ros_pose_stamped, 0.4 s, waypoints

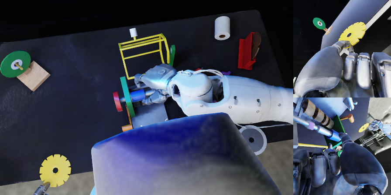R 365 23 153, -7 34 -94, -98 -21 0, 43, tips -51 -68 203, -48 -122 203, -26 -75 100, -5 -78 94, 13 -85 83. L 113 413 1, 87 -49 -11, -14 -1 -99, 2, tips -37 90 189, -38 99 190, -25 76 99, -4 78 94, 15 84 84. Camera 175 37 814, 25 -3 -97, -13 -99 0
right_pose: {position: {x: 0.3650, y: 0.0228, z: 0.1527}, orientation: {x: -0.766, y: 0.619, z: 0.135, w: 0.111}}
right_gripper: {position: 0.0432}
right_thumb: {thumb_x: -0.0513, thumb_y: -0.0676, thumb_z: 0.2028}
right_index: {index_x: -0.0483, index_y: -0.1218, index_z: 0.2026}
right_middle: {middle_x: -0.0257, middle_y: -0.0754, middle_z: 0.1001}
right_ring: {ring_x: -0.0047, ring_y: -0.0780, ring_z: 0.0937}
right_little: {little_x: 0.0134, little_y: -0.0848, little_z: 0.0833}
left_pose: {position: {x: 0.1126, y: 0.4128, z: 0.0013}, orientation: {x: -0.401, y: 0.630, z: -0.587, w: 0.314}}
left_gripper: {position: 0.0019}
left_thumb: {thumb_x: -0.0367, thumb_y: 0.0899, thumb_z: 0.1895}
left_index: {index_x: -0.0384, index_y: 0.0993, index_z: 0.1903}
left_middle: {middle_x: -0.0246, middle_y: 0.0764, middle_z: 0.0992}
left_ring: {ring_x: -0.0043, ring_y: 0.0785, ring_z: 0.0941}
left_little: {little_x: 0.0148, little_y: 0.0841, little_z: 0.0840}

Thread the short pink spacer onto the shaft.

right_pose: {position: {x: 0.3432, y: -0.0714, z: 0.1716}, orientation: {x: -0.780, y: 0.600, z: 0.140, w: 0.113}}
right_gripper: {position: 0.0459}
right_thumb: {thumb_x: -0.0512, thumb_y: -0.0678, thumb_z: 0.2027}
right_index: {index_x: -0.0482, index_y: -0.1216, index_z: 0.2025}
left_pose: {position: {x: 0.1129, y: 0.4130, z: 0.0014}, orientation: {x: -0.402, y: 0.630, z: -0.586, w: 0.313}}
left_gripper: {position: 0.0000}
left_thumb: {thumb_x: -0.0368, thumb_y: 0.0897, thumb_z: 0.1896}
